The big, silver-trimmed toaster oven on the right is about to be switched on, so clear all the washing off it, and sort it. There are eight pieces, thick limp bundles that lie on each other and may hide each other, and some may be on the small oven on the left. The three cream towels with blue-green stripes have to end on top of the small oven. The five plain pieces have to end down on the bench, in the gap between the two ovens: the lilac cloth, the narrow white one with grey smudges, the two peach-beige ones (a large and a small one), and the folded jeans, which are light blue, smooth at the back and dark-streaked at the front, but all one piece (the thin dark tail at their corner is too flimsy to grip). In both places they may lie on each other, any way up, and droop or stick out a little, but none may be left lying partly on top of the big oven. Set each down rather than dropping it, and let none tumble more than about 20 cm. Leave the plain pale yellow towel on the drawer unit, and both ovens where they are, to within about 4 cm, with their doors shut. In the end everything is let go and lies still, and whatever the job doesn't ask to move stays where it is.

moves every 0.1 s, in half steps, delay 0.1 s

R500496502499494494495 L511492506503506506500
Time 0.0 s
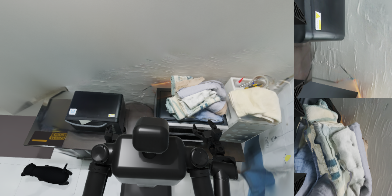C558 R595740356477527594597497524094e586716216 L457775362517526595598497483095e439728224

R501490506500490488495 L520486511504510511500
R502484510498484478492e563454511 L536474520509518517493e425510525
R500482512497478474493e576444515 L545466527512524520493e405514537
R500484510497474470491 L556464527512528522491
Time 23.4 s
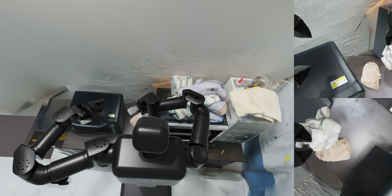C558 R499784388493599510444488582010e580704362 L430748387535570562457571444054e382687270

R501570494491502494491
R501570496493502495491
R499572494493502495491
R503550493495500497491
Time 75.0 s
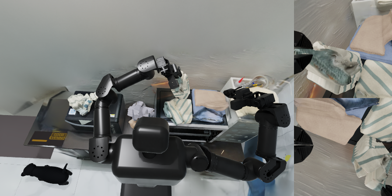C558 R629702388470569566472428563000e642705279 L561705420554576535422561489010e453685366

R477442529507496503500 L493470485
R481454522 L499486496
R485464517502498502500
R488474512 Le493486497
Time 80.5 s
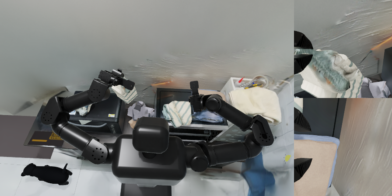C558 R596736399528572563594467497049e639684307 L463704413509577563462561431010e391687334

L432528496500480500491
L434532495498480500491
L436534495498480500491
L436536493498480500491
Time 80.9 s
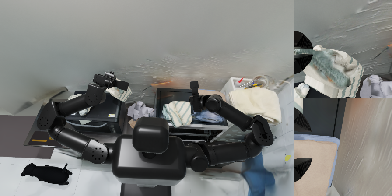C558 R596736399528572563594467497049e639684307 L450709413500577563472561426010e387690327

L436536493498480500491
L436536495498480500491
Re498488498 L436538493498480500491
Re498488498 L438536493496482501491
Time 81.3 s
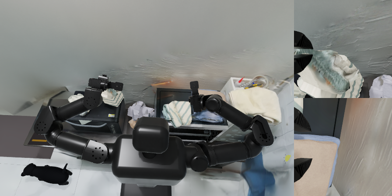C558 R596736399528572563594467496049e639684307 L436716411491578562484560422010e384693321

R498496502 L447544487496486501491
L452552480498486500491
L464548480498490500491
L479550473
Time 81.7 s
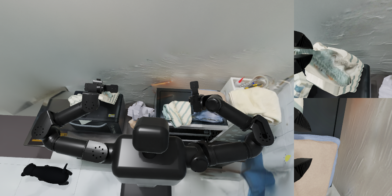C558 R596736399528572563594467497049e639683306 L426724408484579559492559420010e381696314

L484558464
L488550468
L487548462494498501491
L486552454
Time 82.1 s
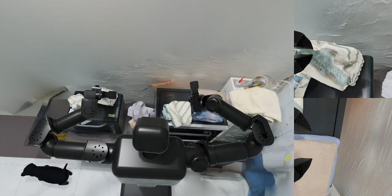C558 R596736399528572563594467497049e639683306 L422734402483579559493559419010e379698306

L489548461
L487546462496500501491
L487552460494500501491
L487554460490498500491
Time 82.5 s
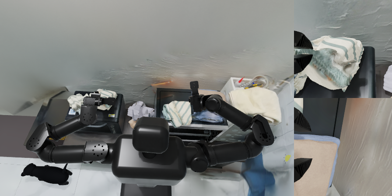C558 R596736399528572563594467497049e639683306 L420741395483579559492559420010e378700299

L491544471
Re498488498 L492534479
Re498488498 L492534479
L493526483
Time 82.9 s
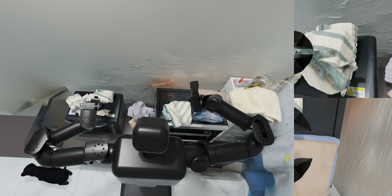C558 R596736399528572563594467496049e639682306 L419747391483579559492558419010e378701293

L493528483494498499491
L493530483
L493532481494498501491e501492492
L490534479492496499491e499492494
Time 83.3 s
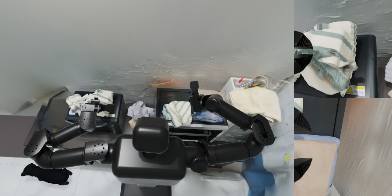C558 R596736399528572563594467497049e639682306 L419749390484578560491559420010e378701291

L488532480492496499491
L489526484494496499491
L489528482494496499491
L489528484492496499491
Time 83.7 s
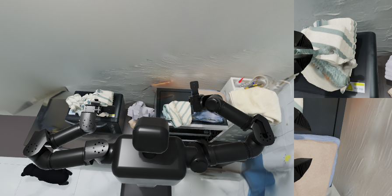C558 R596736399528572563594467496049e639682306 L419751389484578560491559420010e378700290

L489526484492496499540
L489526484492496499540
L489528484490496500540
L487528484490494500524
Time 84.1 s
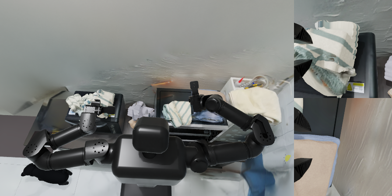C558 R596736399528572563594467497049e639681306 L420751389484578561490560421037e378700289

L487526486492494499511
L489526486490496500505
L491526485490496500500
L491524485492496499500
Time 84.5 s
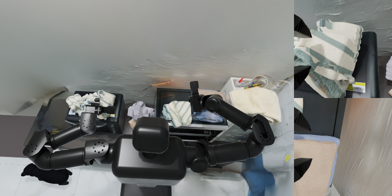C558 R596736399528572563594467497049e639681306 L419751388483578560491560420054e378700289

L491524485491498497500
L491524485491498497500
L492524487492496499500
L494524487492496499500
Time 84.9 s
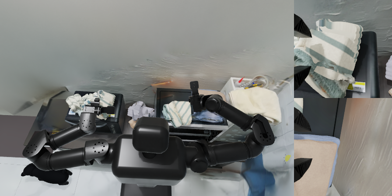C558 R596736399528572563594467497049e639681306 L419751388483578560491560420055e378700289

L494524487492496499500
L494524487492498499500
L494524487492498499500
L493524485492498499500
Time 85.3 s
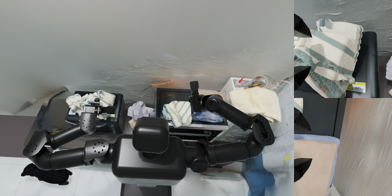C558 R596736399528572563594467497049e639681306 L419751388483578560491560420055e378700289

L493524485492496499500
L494524487492496499500
L494524487492498499500
L494524487492498499500
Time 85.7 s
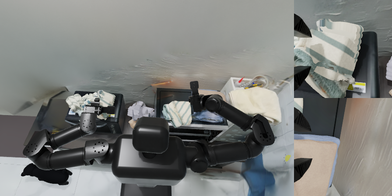C558 R596736399528572563594467497049e639681306 L419751388483578560491560420055e378700289

L494524487491498497500
L494524487491496497500
L494524487490496500500
L494524487490498500500
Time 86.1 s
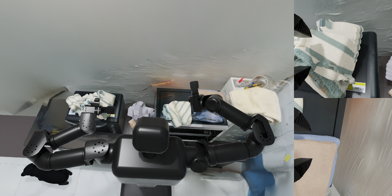C558 R596736399528572563594467497049e639681306 L419751388483578560492560420055e378700289

L494524487492498499500
L493522485492498499500
L493522485492496499500
L494524487492496499500
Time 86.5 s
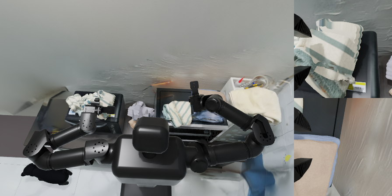C558 R596736399528572563594467497049e639681306 L419751388483578560491559420055e378700289

L494524487492498499500
L494522487492498499500
L494522487491498497500
L494524487491498497500
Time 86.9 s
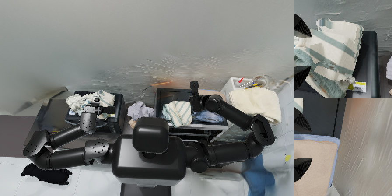C558 R596736399528572563594467497049e639681306 L418751388483578560491559420055e378700289

L494522487492496499500
L494522487492496499500
L494522487492498499500
L494522487492498499500
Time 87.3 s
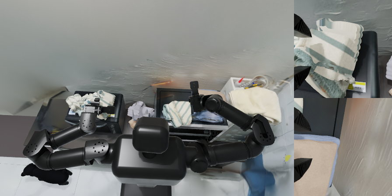C558 R596736399528572563594467497049e639681306 L418751388483578560492559420055e378700289

L494522487492498499500
L494522487492498499500
R508514509 L494504477492496499500
R517530517500502498500 L494486467492496499500
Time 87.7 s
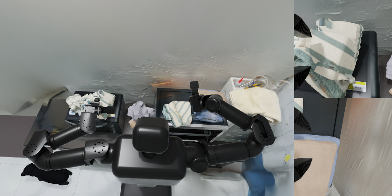C558 R596736399528572564594467497049e639682306 L418751388483579559492558419055e378700288

R522540519 L499460470
R518538519 L502438479
R515530516 L507428493
R513524514500502498500 L511426502502502498500
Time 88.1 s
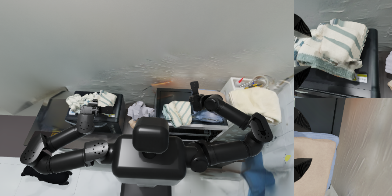C558 R600743404529572563594466496049e638682308 L418742381482582555493555417055e378699285

R508518509 L510444508
R508518509 L527464516497500494500
R509520515 L552482519490500490500
R508516509498502500460 L563488525490502488500
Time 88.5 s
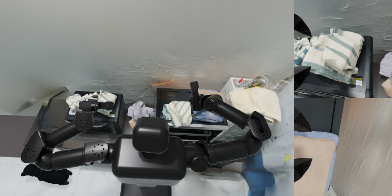C558 R601746406530571564594465495050e638682310 L423734383486583553495553416055e378698292

R504508501498502500460 L565496523488502488500
R502502500498502500460 L565500523488502488500
R504502497498502500471 L565500525490502488500
R504498497498500500473 L565502523488502488500
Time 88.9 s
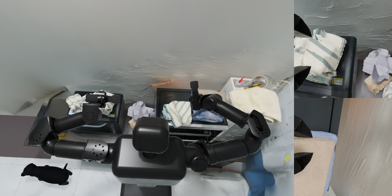C558 R601746407530572563594465495027e638682311 L436733388494588546499546411055e381697312

R506494497498500500474 L565500523488502488500
R506494497500502500476 L565500525488502488500
R508494499500502500481 L567500523488502488500
R504480497498502500487 L567502521487502486500
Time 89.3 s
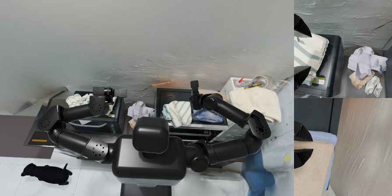C558 R601745407530572563594465495013e638681310 L452733393504593537501537407055e388696329

R502464500500502500488 L567504521485502486500
R500442502502500500488 L565504521488500488500
R498434500 L566504519488500488500
R496424503 L568506516485502486500e541492546
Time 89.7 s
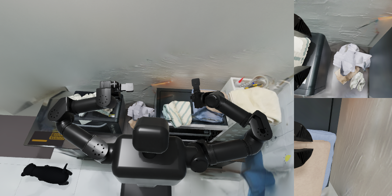C558 R601738406529573562594466496012e637679309 L464733397512595530503530405055e395696340

R494424501 L568506514485502486500e540492542
R498422498 L566496517490500488500
R502420498 L568500514488502488500
R509420496 L565506511485502486500
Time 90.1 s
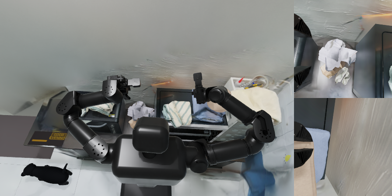C558 R599724405529573562594466496012e636674309 L478734400521595521504521402055e404696349

R513420496 L563506509485500486500
R512444498 L542506507490500492500e528500519
R514444498 L543506505493500493500e527498517
R519436491 L554502507490500492500
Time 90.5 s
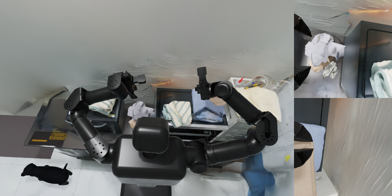C558 R601711404529573562594466496012e635670307 L489735402529595513505512401055e411698355

R515444495e491470483 L543504503490502492500
R515444495e489466482 L541506503490502492500
R521436490 L556506504490502490500
R517446495 L545506500490502492500
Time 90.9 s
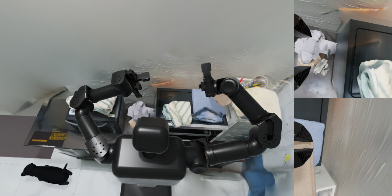C558 R604700402529573562594466496012e633665304 L499734403535593508505506400055e418699359

R515448495 L545506500490500492495
R517438491 L559506502488500488495
R514452498e485466482 L542508499490502492500
R506480501e489474482 L541508501490500492500
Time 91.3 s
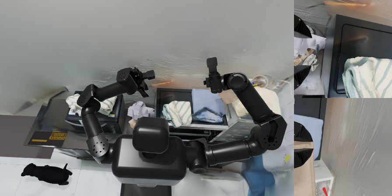C558 R607690400529573562594466496012e631660303 L509735403541591501504500400052e426702362

R506496499 L559506500488502490500e539508513
R504498499 L572510495486502488500e549512514
L569506498487500486500
L570508496485502486500
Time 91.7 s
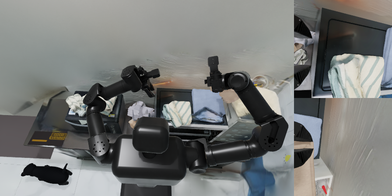C558 R607688400529572562594466495012e630657301 L521736403548588494503492400051e434704365

Re494488491 L568510496485502486500
Re494488489 L570508496485502486500
L568508496485502486500
L542508497491500494500
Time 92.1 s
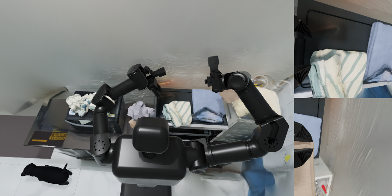C558 R607688400530572563594465495012e629656300 L535737402556582486501483402051e444708366

L534508496493500493500e519498503
L540506497492500491500e521496502
L537502502493500493500
L526502499495502497500
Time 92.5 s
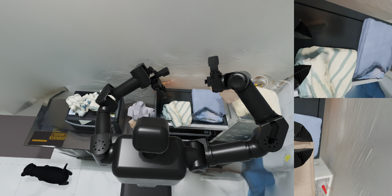C558 R607688400530572562594466495012e629656300 L543738402560578482499477403051e450709367

L522502498495502497500
L522504496495500497500
Re494490491 L520504497495500497500
Re494488491 L516506497e502490502
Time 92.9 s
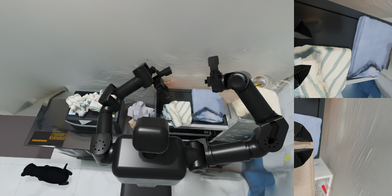C558 R607688400529572562594466495012e629655300 L548738402562575479498475403051e453709367

L514504498495500497500e498486502
L509502503
L509504503498500498500
L512504498
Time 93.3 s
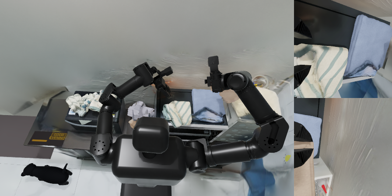C558 R607688400530572562594465495012e629654299 L551738402564574478498473404051e454707367

L508506499
L504506497
L502506498e494492501
L502504498e494492501
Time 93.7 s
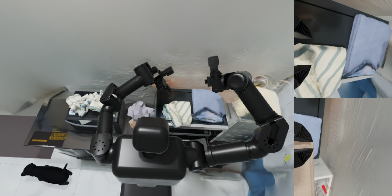C558 R607688400530572562594466495012e628654299 L552738402564573477497472404051e455707367

L496502503
L498504500
L502504498
hold
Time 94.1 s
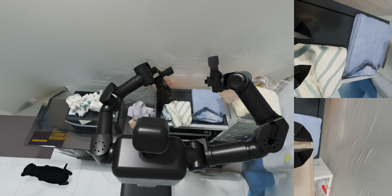C558 R607688400530572562594466495012e628654299 L552738402564574477498472404051e455707367

hold
hold
hold
hold
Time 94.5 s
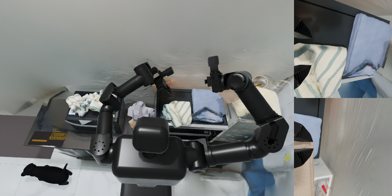C558 R607688400530572562594466495012e628654299 L552738402564573477498472404051e455707367

hold
L517512495
L535526492502502500500
L548538485
L551546487502502500500
L546544486e524510496
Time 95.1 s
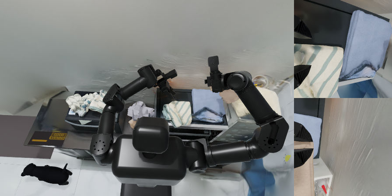C558 R607688400530572562594466495012e628654299 L560743400564574478496474404051e460709367

L538538487502500500500e518504497
L526530495
L523524490
L521528490
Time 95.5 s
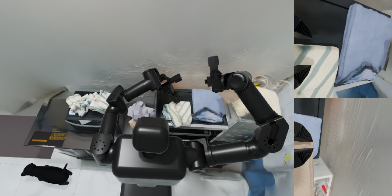C558 R607688400530572562594466495012e628654299 L568751398564574479496476403051e464710366

L519526493
L508516499500500502460
L498512502501500504460
L496510503501500504460
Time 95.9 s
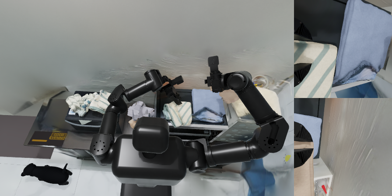C558 R607688400530572562594466495012e628654299 L571752396565573478495475403039e465709366

L494510503501498504467
L494506503501498504467
L496502503500498502467
L494498503
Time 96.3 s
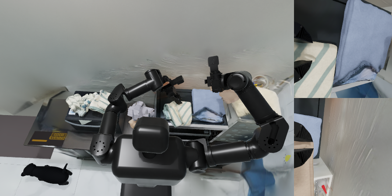C558 R607688400530572562594466495012e628654299 L571752396564573478495475403034e465707366

L496494503e496482503
L494478503e496472503
L494462503
L494446499500496498490
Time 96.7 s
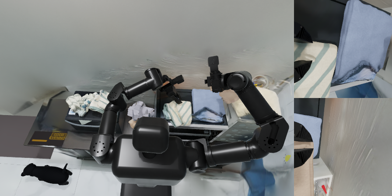C558 R607688400530572562594466495012e628654299 L570749397564574478496475403034e464704367

L491434497499494496490
L489426496501494494490
L489422494501492494490
L485422495499490494490e476464502
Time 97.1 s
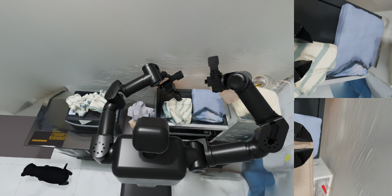C558 R607688400530572562594466495012e628654299 L568737396566573481500474403034e462699367

L481420495499490494490e472462501
L470422503501486494490
L467420500501484492490
L464420500501482492490
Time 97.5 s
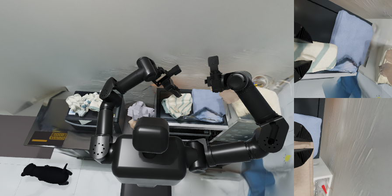C558 R607688400530572562594466495012e628654299 L563723395570570487509474404033e457694367

L462422501499482492490e461478499
L460422501498482490490e455470498
L455424512503478493490
L458428505501480494490
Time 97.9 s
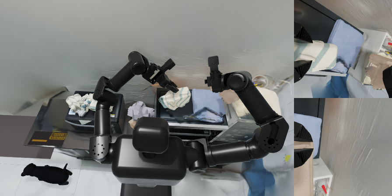C558 R607688400530572562594466495012e628654299 L555708395574567497521473406033e449691367

L460428505499482492490
L477456506499490494490e462466491
L493484505e479476494
hold
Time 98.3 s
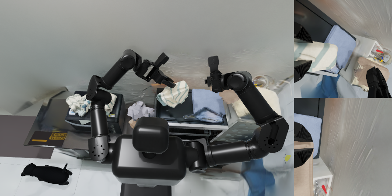C558 R607688400530572562594466495012e628654299 L549697396577564504529471409033e443686366

hold
hold
hold
hold
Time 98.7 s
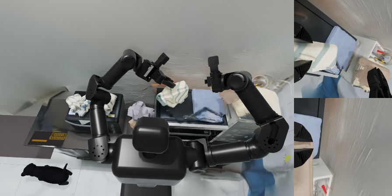C558 R607688400530572562594466495012e628654299 L549697396577564504529471409033e442685366

hold
hold
R494500499500498500490 L492498499502498500490
R487502498500496500490 L486498500500496500490
R477502498502492500490 L474500503500492502490
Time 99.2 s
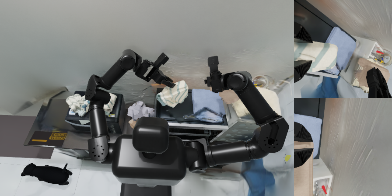C558 R607688400529572563594466496011e628654299 L548697396577564505530472409033e441685365

R471502497502488500490 L468500504500490502490e452476484
R464504494500484500490 L456498506500488502490e442474480
R460506493500482500490 L446500507501486504490
R448510493500478500490 L438500507499484504490
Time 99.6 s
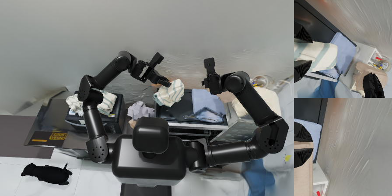C558 R600689399524572566594465504011e629655299 L540696397576565511537472411033e432682362

R440512492498474500490 L432498506501482504490
R439510490498474500490 L432496508500482502490
R437510491500474502490 L432498506500482502490
R433512489500472502490 L430498506501480504490
